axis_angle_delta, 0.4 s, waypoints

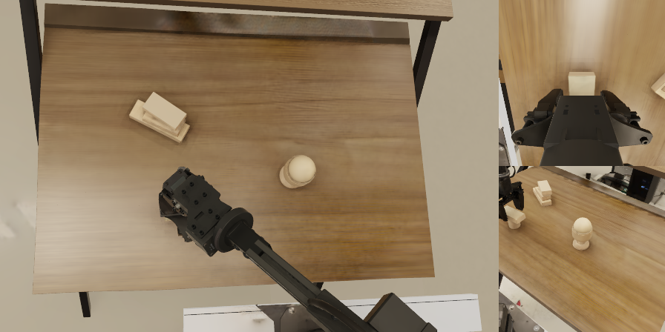R 236 197 48, 1 0 -100, 100 5 1, 44. Camera 157 245 777, 18 -20 -96, -7 -98 19

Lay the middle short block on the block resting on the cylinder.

position: 1.2 -0.1 2.0; rotation: -0.09 0.10 -0.99 2.1; gripper: 4.6
